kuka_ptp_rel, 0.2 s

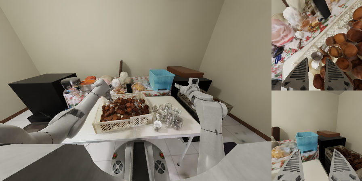R joints -83 1 15 -139 -1 -58 -1, 390 -410 325, 95 -29 -14, -29 -96 0, 119. L joints 44 24 23 -83 34 70 -51, 491 323 116, 61 8 -79, -42 -81 -41, 65. Base. Camera -244 24 601, 89 0 -46, 0 -100 -1

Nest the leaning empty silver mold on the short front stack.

L: PTP_REL {A1 -0.10, A2 -0.01, A3 0.18, A4 0.10, A5 0.00, A6 -0.22, A7 0.01}
L: GRIP(65.5)
